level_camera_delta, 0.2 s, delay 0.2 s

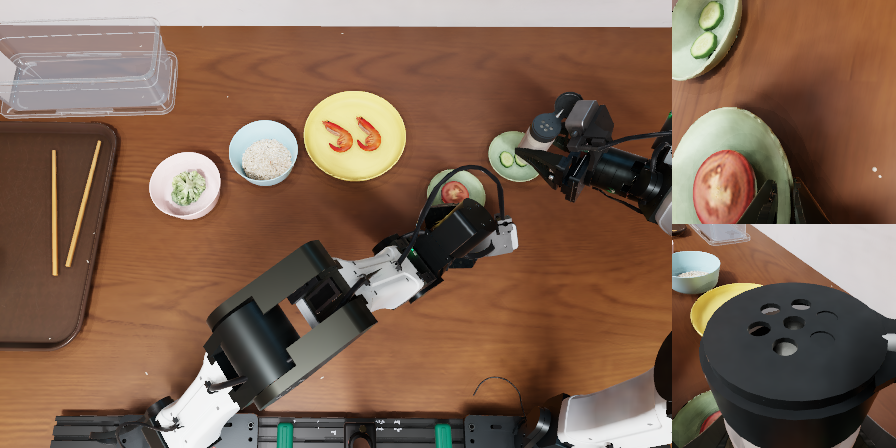R 283 622 348, -76 32 56, 55 -11 82, 37. L 217 766 279, 51 64 57, 23 55 -81, 7. Camera 790, 0 94 34, 100 0 0

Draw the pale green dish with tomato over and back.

R603474485495539517463 L498507559500500500497
